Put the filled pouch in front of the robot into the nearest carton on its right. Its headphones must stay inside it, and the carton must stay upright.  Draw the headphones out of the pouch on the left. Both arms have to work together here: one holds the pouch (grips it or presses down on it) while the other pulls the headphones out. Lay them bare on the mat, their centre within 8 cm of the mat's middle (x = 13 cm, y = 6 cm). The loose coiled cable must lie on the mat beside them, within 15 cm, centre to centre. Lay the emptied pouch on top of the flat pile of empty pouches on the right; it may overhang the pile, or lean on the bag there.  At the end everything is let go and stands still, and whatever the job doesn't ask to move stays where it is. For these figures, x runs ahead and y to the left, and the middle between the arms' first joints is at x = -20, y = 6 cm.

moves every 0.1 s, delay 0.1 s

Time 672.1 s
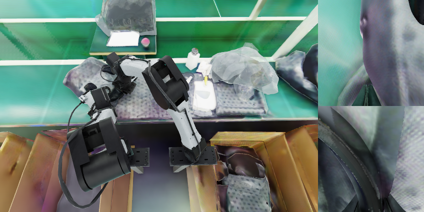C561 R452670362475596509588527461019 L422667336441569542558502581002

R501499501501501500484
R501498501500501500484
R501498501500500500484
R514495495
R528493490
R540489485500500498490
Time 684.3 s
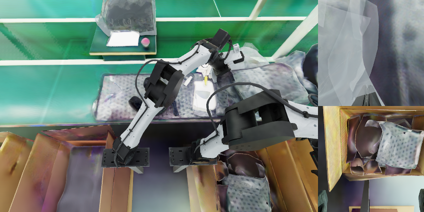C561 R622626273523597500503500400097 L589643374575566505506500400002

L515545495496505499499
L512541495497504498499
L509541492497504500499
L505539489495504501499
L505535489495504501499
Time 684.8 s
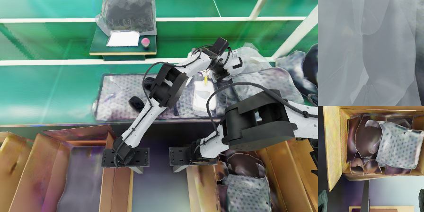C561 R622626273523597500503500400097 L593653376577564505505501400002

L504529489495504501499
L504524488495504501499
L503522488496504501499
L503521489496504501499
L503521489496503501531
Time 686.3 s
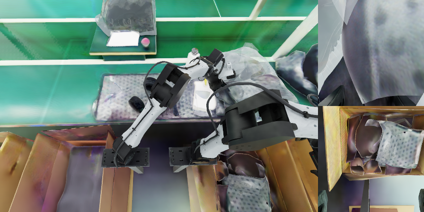C561 R622626273523597500503500400097 L588666369572569495501491400053

L488440506506499494500
L488446501504500497500
L485448497
L487440500504499497500
L491433505507498494500
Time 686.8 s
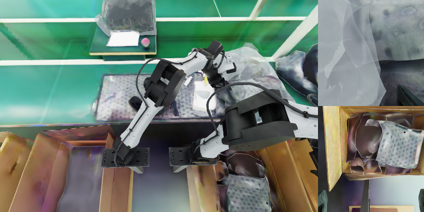C561 R622626273523597500503500400097 L584655367572569493500490401059

L492431506508498493500
L492436506508498493500
L492441506507498494500
L493446506506498494500
L493449507506498494500
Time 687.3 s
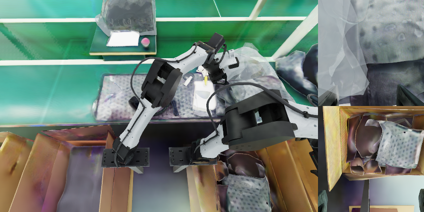C561 R622626273523597500503500400097 L582645366573569494500491400059

L493450506506498495500
L493449506507498495500
L494448506507499494500
L493448506507498494500
L494452506507498494500
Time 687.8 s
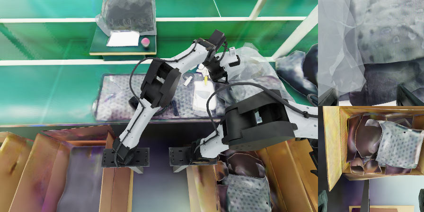C561 R622626273523597500503500400097 L581642365572569494500490400059

L494455507507498494500
L494458507507498495500
L494460507506498495500
L494460507506498495500
L494460507506498495500
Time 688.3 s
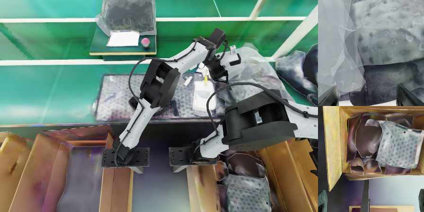C561 R622626273523597500503500400097 L581640365573568494500491400059

L495463506506499495500
L497474503504499497500
L499491501
L500505500
L500510500
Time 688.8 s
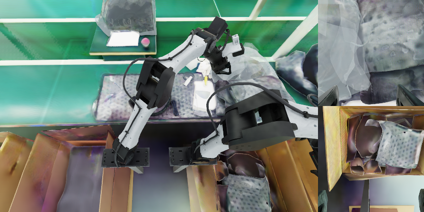C561 R622626273523597500503500400097 L580628367577564499501498400060

L500509500
L500509500
L501509500
L501509500
L500508500
L501508500
L501508500
L501508500
L501508500
L500506500
L500504500
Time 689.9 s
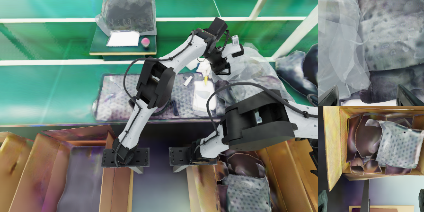C561 R622626273523597500503500400097 L580629367576565499501497400060

L500502500
hold
hold
hold
hold
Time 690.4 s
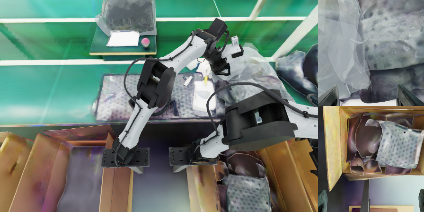C561 R622626273523597500503500400097 L580630367576565499502497400060

hold
hold
hold
hold
hold
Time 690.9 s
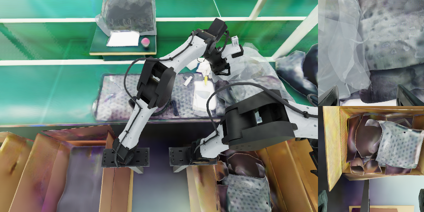C561 R622626273523597500503500400097 L580630367576565499502497400060

done
